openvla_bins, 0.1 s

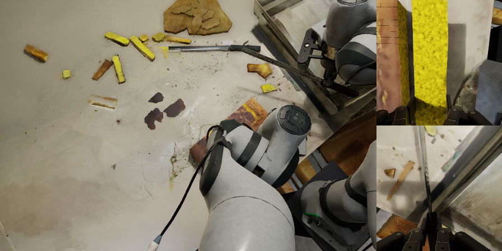R 443 -137 891, 27 39 88, 37 -88 28, 17. L 206 100 880, 0 32 95, 65 72 -24, 47. Camera 943, 0 -31 -95

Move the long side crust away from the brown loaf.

128 128 128 128 128 128 0 121 126 127 128 128 128 132
